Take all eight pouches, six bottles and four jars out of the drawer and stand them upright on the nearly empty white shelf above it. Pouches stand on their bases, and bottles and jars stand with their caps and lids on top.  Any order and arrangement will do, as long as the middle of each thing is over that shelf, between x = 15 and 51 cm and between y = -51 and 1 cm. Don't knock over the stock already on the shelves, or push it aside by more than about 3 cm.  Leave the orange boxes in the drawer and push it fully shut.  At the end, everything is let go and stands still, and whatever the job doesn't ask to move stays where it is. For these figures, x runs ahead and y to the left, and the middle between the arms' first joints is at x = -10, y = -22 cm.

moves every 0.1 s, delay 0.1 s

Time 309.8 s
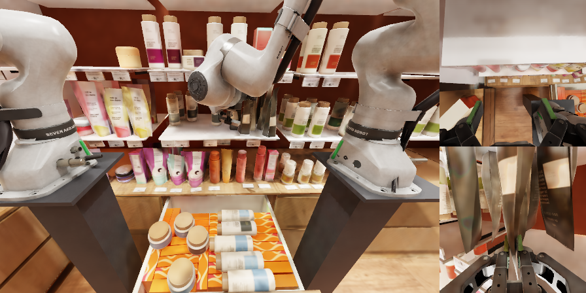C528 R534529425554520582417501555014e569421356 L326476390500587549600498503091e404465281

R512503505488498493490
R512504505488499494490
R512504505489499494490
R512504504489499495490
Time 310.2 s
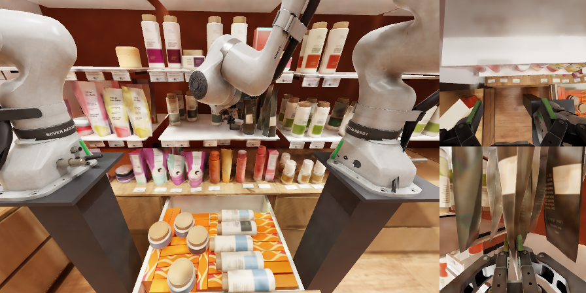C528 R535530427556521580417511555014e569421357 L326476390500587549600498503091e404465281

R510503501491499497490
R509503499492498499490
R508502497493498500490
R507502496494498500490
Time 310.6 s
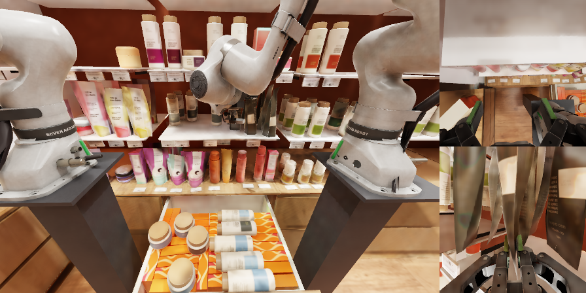C528 R536530428557522579418514555014e569421358 L326476390500587549600498503091e404465281

R507501496494498500490
R507501496494498500490
R507500497495499500490
R506498498496499501490
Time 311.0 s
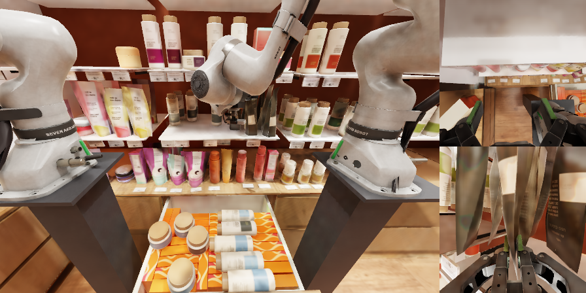C528 R537531428556524579417517553014e571420358 L326476390500587549600498503091e404465281

R504498499
R501498500
R500500501
hold
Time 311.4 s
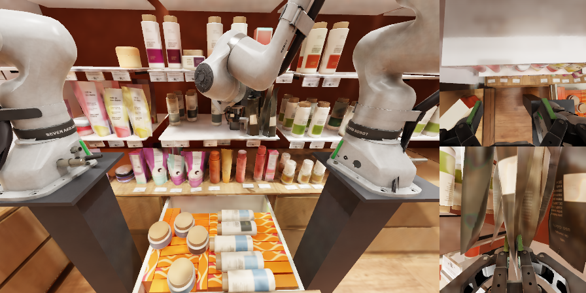C528 R538530427555527579417517552014e574418358 L326476390500587549600498503091e404465281

R498502501
R498502501
R498502501
R498502501
R498502501
R498502501
R498502501
R498502501
R498501501
R497501501
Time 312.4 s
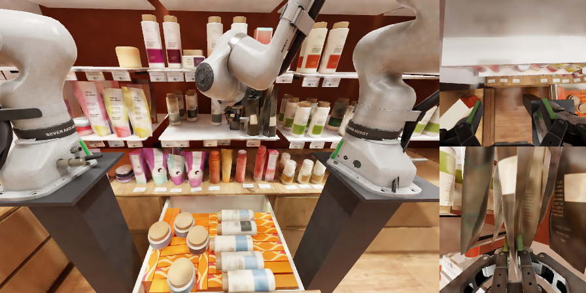C528 R539530427555527579417518552014e574418358 L326476390500587549600498503091e404465281

R497500501
R497499500
hold
hold
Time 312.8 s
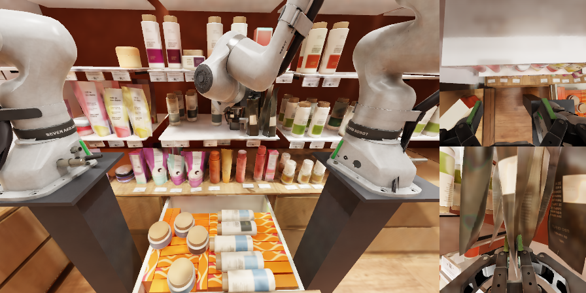C528 R538531427555527579417517552014e573418358 L326476390500587549600498503091e404465281

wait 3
R501503500
R501507500
R501507500501501500540
R501506500500501500540
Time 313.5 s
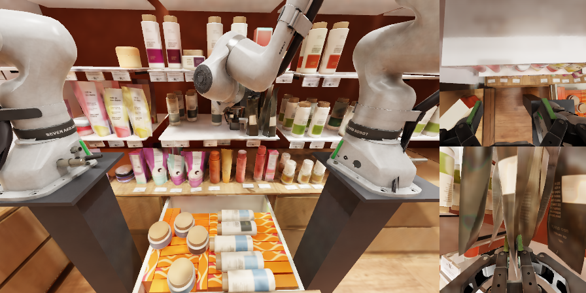C528 R538531427555526579417518552014e572419358 L326476390500587549600498503091e404465281

R500505500500500500540
R501505499500500500533
R501505499500500500521
R501505499500500500509
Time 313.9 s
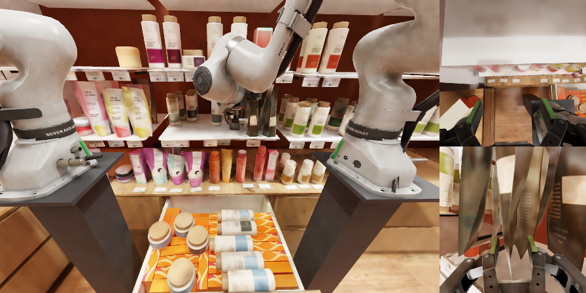C528 R538531427555526579417518553058e572419358 L326476390500587549600498503091e404465281

R501505499
R500504499
R500503499
R499502499
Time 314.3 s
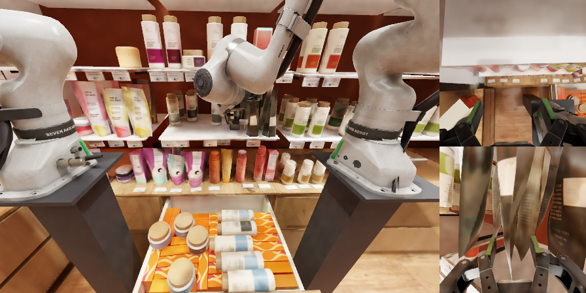C528 R538532427556525579417518553058e571419358 L326476390500587549600498503091e404465281

R499502499
R499501499
R499501499
R491498487
R483494475
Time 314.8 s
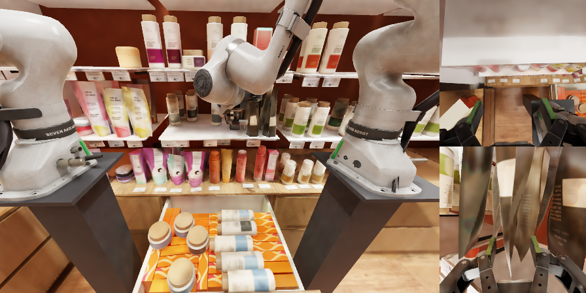C528 R537532427555526579417518552058e571420358 L326476390500587549600498503091e404465281

R482493472
R481493464
R481495461500503499500
R480497459500504498500
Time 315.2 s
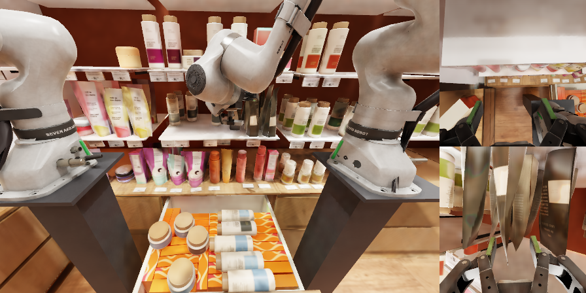C528 R530531419553527581415516550058e570420355 L326476390500587549600498503091e404465281

R479503458500503498533
R479509457500502498533
R480513457499502498533
R487511467500502497520
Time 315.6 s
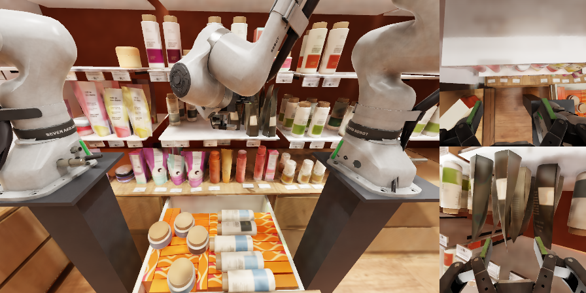C528 R522533407551529581414516549083e566423352 L326476390500587549600498503091e404465281

R490517470500501498508
R492523471499501499500
R492530469498500500500
R494525474
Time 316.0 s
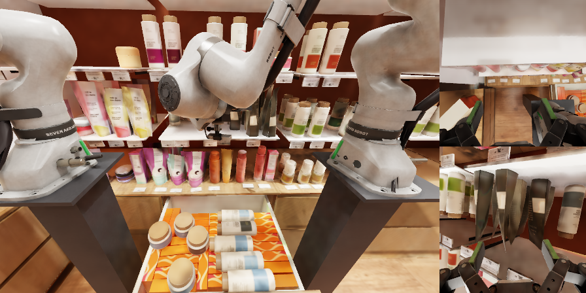C528 R518539400550529582413517547091e561428348 L326476390500587549600498503091e404465281

R493528474497499500500
R493531473497499500500
R492536470496498501500
R494529475497499501500
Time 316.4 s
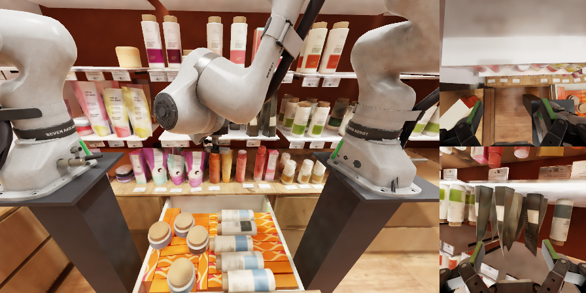C528 R515548393546531583411517543091e557433345 L326476390500587549600498503091e404465281

R494530474497498501500
R493532474497498501500
R492536471496497501500
R494528476497498501500
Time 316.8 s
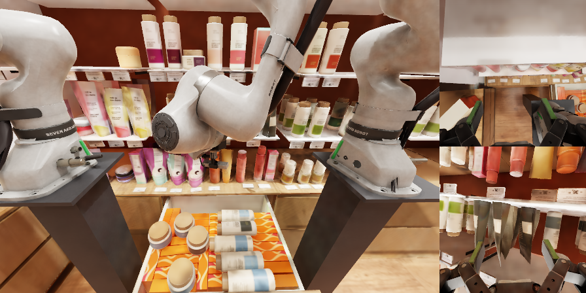C528 R512558386541534585409517537091e553438342 L326476390500587549600498503091e404465281

R494529475497498501500
R492531474496497501500
R490535472495496502500
R493528477497497501500
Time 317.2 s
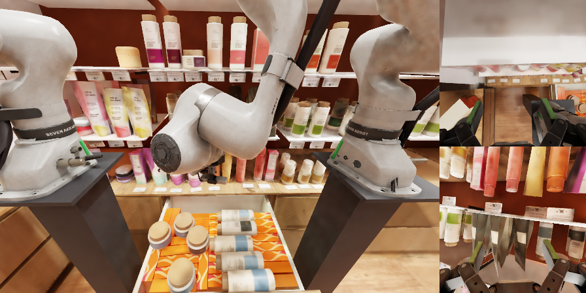C528 R509568379536539585407517532091e550443340 L326476390500587549600498503091e404465281

R492529477497496501500
R490530476497495502500
R488535474496493502500
R490527479497494502500
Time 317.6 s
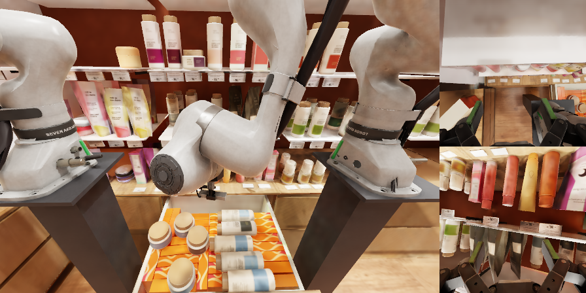C528 R507577372532543585405516527091e548448337 L326476390500587549600498503091e404465281

R488528479498493502500
R486529479498492503500
R484533476497491503500
R487526481498492502500
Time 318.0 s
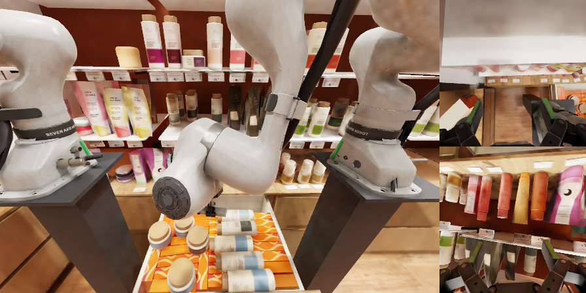C528 R504587365525547585403515520091e546453334 L326476390500587549600498503091e404465281

R487528480497492502500
R486530478497491503500
R484534475496490504500e498520483
R487526480497492503500
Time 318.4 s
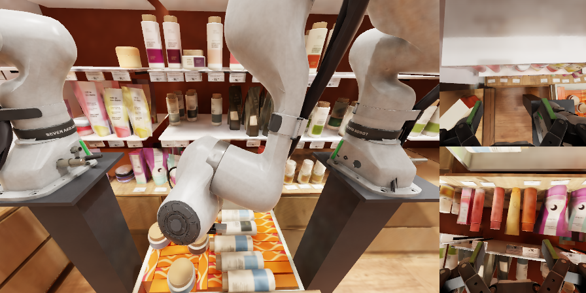C528 R501597359517552584402514511091e544459331 L326476390500587549600498503091e404465281

R487527480497491503500
R485528480497489504500
R482533478496488504500
R486526483498491503500
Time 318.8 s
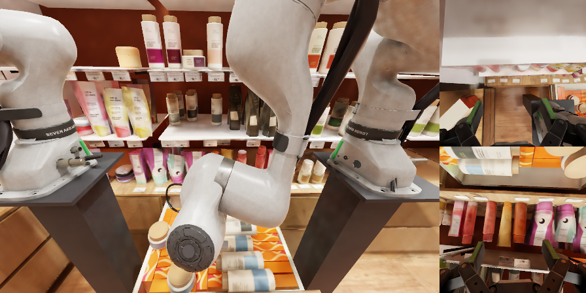C528 R498606352508557582401511501091e544464328 L326476390500587549600498503091e404465281

R485527482497490504500
R483529480497489504500
R481533477495488505500
R485525483497490504500
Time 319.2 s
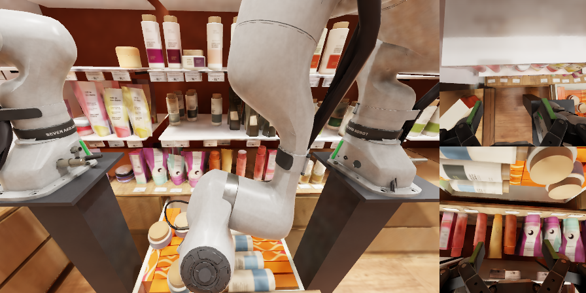C528 R495616345498561579401508492091e543470325 L326476390500587549600498503091e404465281

R483528483497490504500
R481529484497490504500
R479530483497489505500
R481525486498491504500
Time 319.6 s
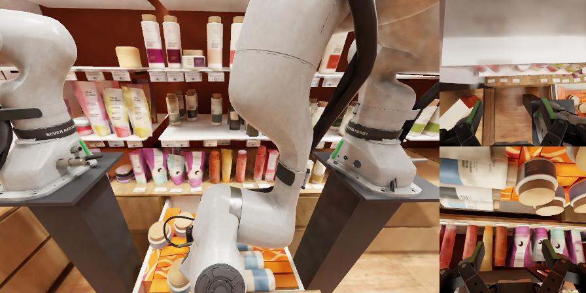C528 R492625339490565575402505482091e543476323 L326476390500587549600498503091e404465281

R482522491499493503500
R481518494499494503500
R480514496499495503500
R481512498500496503500
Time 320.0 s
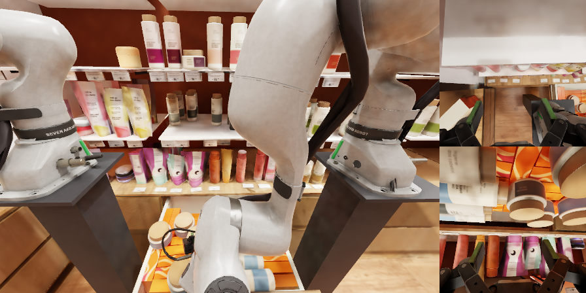C528 R489632337485567573403503478091e543482322 L326476390500587549600498503091e404465281

R484509498500496502500
R485508498501496502500
R486507498500496502500
R487506498501496502500
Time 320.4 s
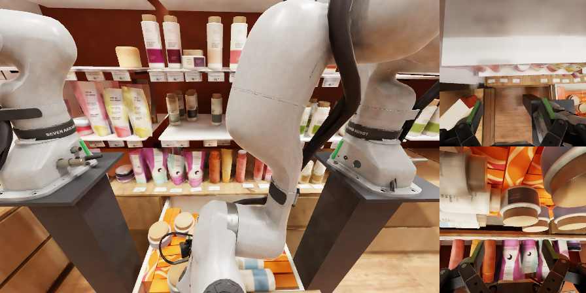C528 R486635336483567572403501476091e542486322 L326476390500587549600498503091e404465281

R487506498501496501500
R488504499501496501500
R489502499501496501500
R491499500501496501500
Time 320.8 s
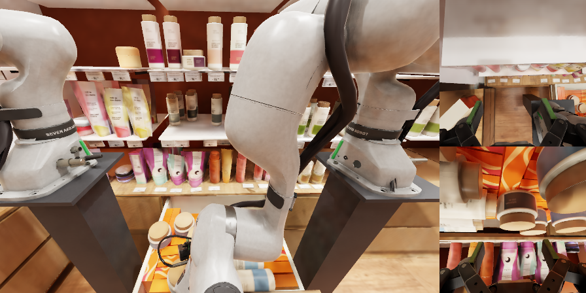C528 R485638336482568572403500476091e542488322 L326476390500587549600498503091e404465281

R492498500501497501500
R492497500501497501500
R492496500501497501500
R494497500501497500500
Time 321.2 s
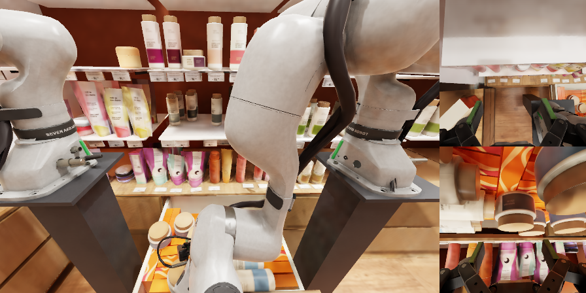C528 R484638336481567571403500475091e542489322 L326476390500587549600498503091e404465281

R496498500
R499498500
hold
hold
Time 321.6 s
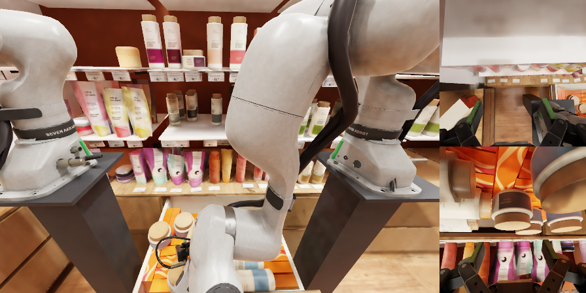C528 R483637336480567572404500473091e543489321 L326476390500587549600498503091e404465281

hold
hold
hold
hold
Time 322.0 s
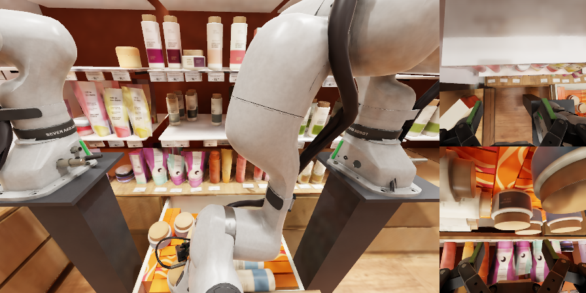C528 R483637336480567572404500472091e543489322 L326476390500587549600498503091e404465281

R499507505
R498514510
R496521514
R496527516
R495529516
R494527515
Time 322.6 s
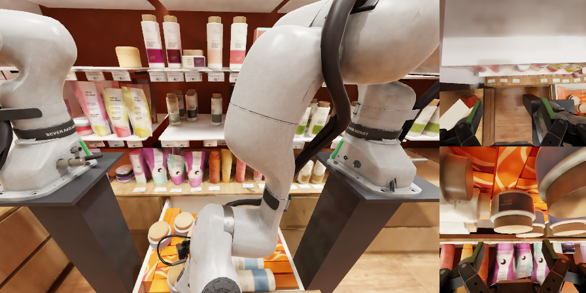C528 R482642340480567572404500472091e542492323 L326476390500587549600498503091e404465281

R494523512
R494517510
R494513509
R495510509
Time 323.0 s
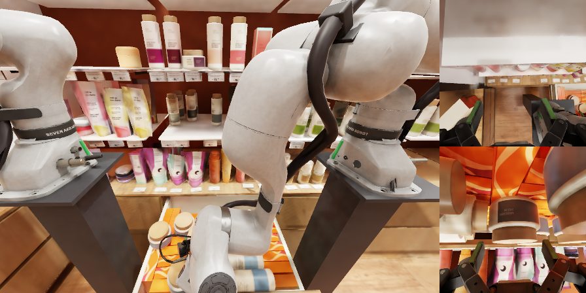C528 R481646344480567572404500472091e542497324 L326476390500587549600498503091e404465281

R495508509
R496508509
R497508510
R498507507
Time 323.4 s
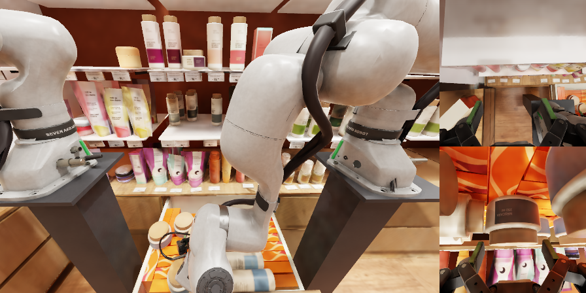C528 R480647346480567572404500472091e542498325 L326476390500587549600498503091e404465281

R498507505
R499506502
R499506501
R499505501
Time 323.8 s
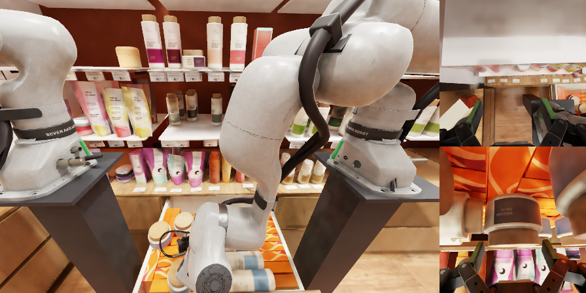C528 R480648347480567572404500472091e541499326 L326476390500587549600498503091e404465281

R499505501
R500505501
R500504500
R500502500
hold
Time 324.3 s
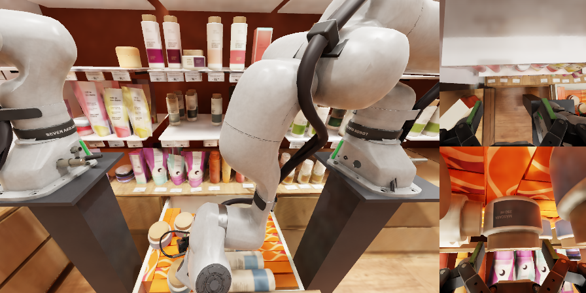C528 R480649348480567572404500472091e541500326 L326476390500587549600498503091e404465281

hold
R501499498
R501499499
R501499499
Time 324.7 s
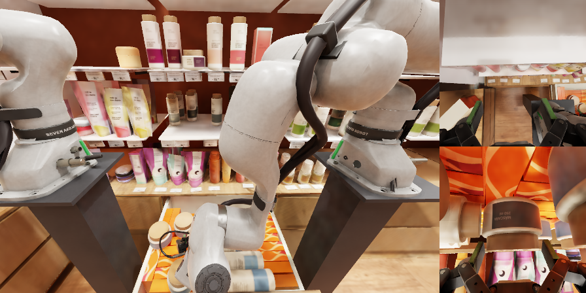C528 R480649347480567571404500473091e541500327 L326476390500587549600498503091e404465281

hold
hold
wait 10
R501499501501500500460
R501499501501500500460
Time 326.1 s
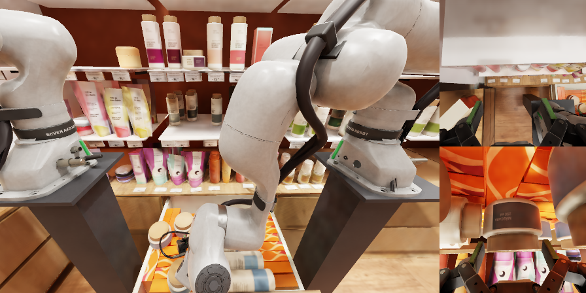C528 R480649347480567571404500473091e541500327 L326476390500587549600498503091e404465281

R500499501500500500460
R500499500500500500460
R500499500500500500460
R500499500500500500460
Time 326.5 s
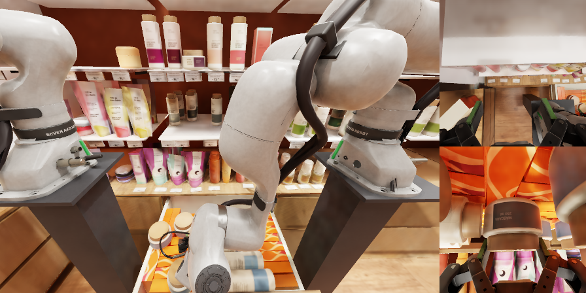C528 R480649347480567571404500473076e541500327 L326476390500587549600498503091e404465281

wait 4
R500485500
R500471500
R504450503500502500490
R508432506500504500490
R515420511500508500490
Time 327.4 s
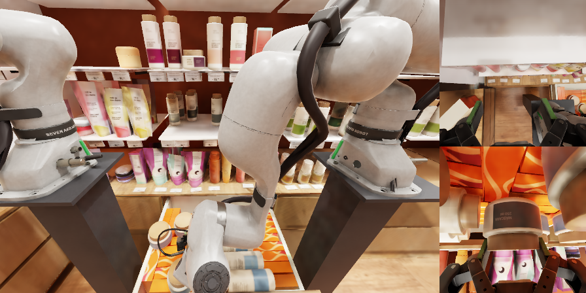C528 R478642347480567571404500473076e541492327 L326476390500587549600498503091e404465281

R522414515500511500490
R523434514500510500490
R528437516500513500490
R531437517500515500490
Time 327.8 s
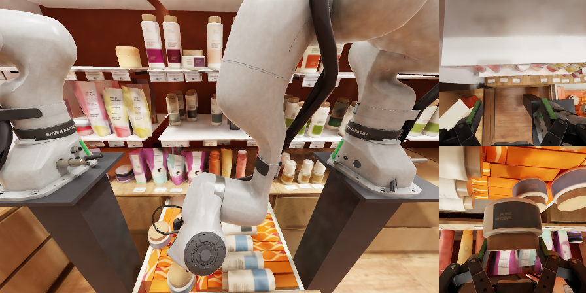C528 R480622350484567573402500478076e541474329 L326476390500587549600498503091e404465281

R533432521500517500490
R533426523499517500490
R533423527499518500490
R533422530498518500490
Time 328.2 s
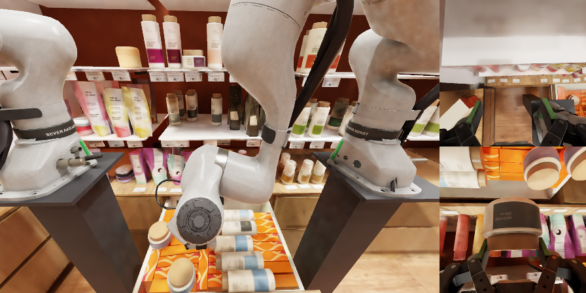C528 R486604357494566575400499492076e545458333 L326476390500587549600498503091e404465281

R534424534498518499490
R534427536498518499490e534437523
R534431539498517499490e535442523
R533434541498517500490
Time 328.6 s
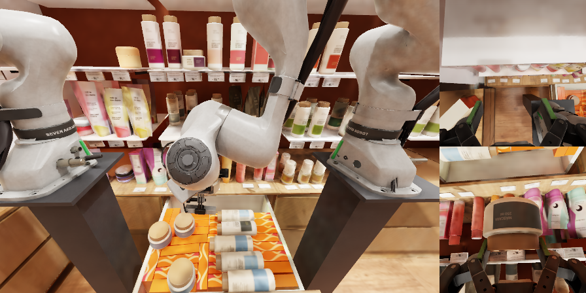C528 R493584368506566575400500508076e551441340 L326476390500587549600498503091e404465281

R532437544499517500490
R531440547498518500490
R530444549498517500490
R529448551498517500490
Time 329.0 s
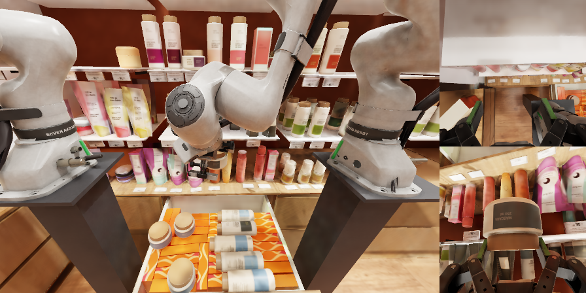C528 R500567383517565574403500523076e560430347 L326476390500587549600498503091e404465281

R527459547497514501490
R525469543497511501490
R522478534497509501490
R521487532497506501490
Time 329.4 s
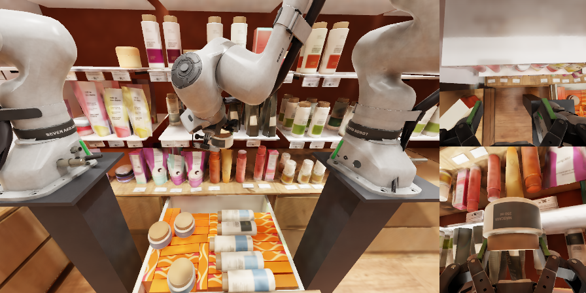C528 R507557398526565572406500534076e566423354 L326476390500587549600498503091e404465281

R518492534497503501490
R515495533497501502490
R514496538498500503490
R514495540498500503490
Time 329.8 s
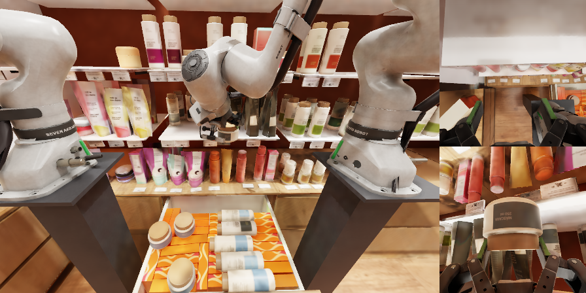C528 R513557409529565570407502536076e569421357 L326476390500587549600498503091e404465281

R512494537498500503490
R511494534498500503490
R508494529498500503490
R506494523498499503490
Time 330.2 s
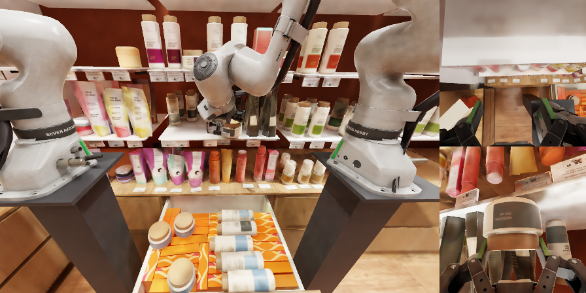C528 R518557420529565570407502537076e570420361 L326476390500587549600498503091e404465281

R504494519498499503490
R502494514498499503490
R500496510498499503490
R498499507499499503490
